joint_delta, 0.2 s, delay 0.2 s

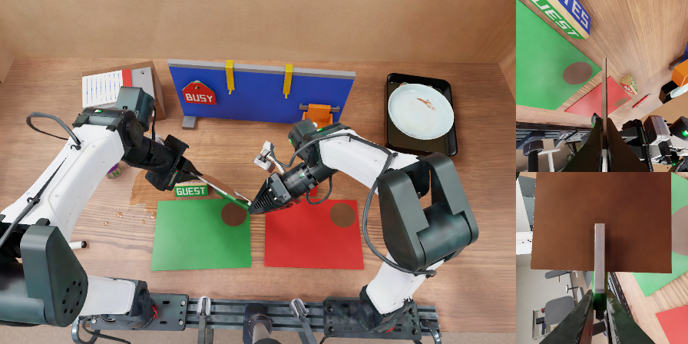R joints 25 103 63 -58 -65 -16, 200 2 137, -43 80 -42, 30 -32 -90, 12. L joints -5 85 64 -62 34 -60, 269 134 158, 7 -58 -81, 78 -48 41, 5. Camera -47 1 799, 45 0 -89, 1 -100 1

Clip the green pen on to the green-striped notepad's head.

R512511511527488541488 L500500500499502500495
